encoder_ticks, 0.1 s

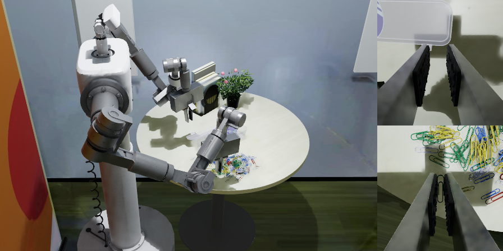R joints 151 -90 -127 -74 42 120 -60, 450 -126 59, -1 6 -100, 96 27 1, 6. L joints -123 -98 156 -123 -33 142 -29, 360 178 141, 9 8 -99, -87 -48 -11, 16. Camera 114 -1554 1297, 12 82 -56, 99 -14 0
3765,1023,599,1205,2524,3415,1361,6,652,928,3820,652,1670,3660,1724,16

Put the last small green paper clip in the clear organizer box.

3788,968,638,1248,2530,3417,1345,2,652,928,3820,652,1670,3660,1724,15
